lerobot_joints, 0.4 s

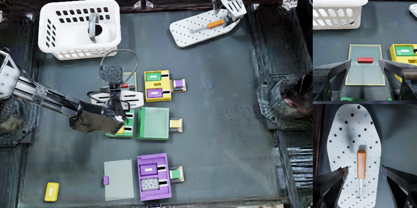R joints -61 11 20 1 59 100, 320 -280 70, -1 1 -100, -95 -32 1, 57. L joints -14 22 18 -131 -75 49, 63 92 77, 76 0 -65, 1 -100 0, 49. Camera -279 -7 831, 34 -2 -94, -6 -100 0
{"right_j1.pos": -61.0, "right_j2.pos": 10.7, "right_j3.pos": 19.7, "right_j4.pos": 1.4, "right_j5.pos": 59.3, "right_j6.pos": 100.3, "right_grip.pos": 92, "left_j1.pos": -14.2, "left_j2.pos": 22.2, "left_j3.pos": 18.4, "left_j4.pos": -130.6, "left_j5.pos": -75.3, "left_j6.pos": 49.4, "left_grip.pos": 80}

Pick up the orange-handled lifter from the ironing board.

{"right_j1.pos": -61.5, "right_j2.pos": 11.0, "right_j3.pos": 19.0, "right_j4.pos": 1.2, "right_j5.pos": 59.5, "right_j6.pos": 100.2, "right_grip.pos": 91, "left_j1.pos": -14.2, "left_j2.pos": 22.2, "left_j3.pos": 18.4, "left_j4.pos": -130.6, "left_j5.pos": -75.3, "left_j6.pos": 49.4, "left_grip.pos": 82}
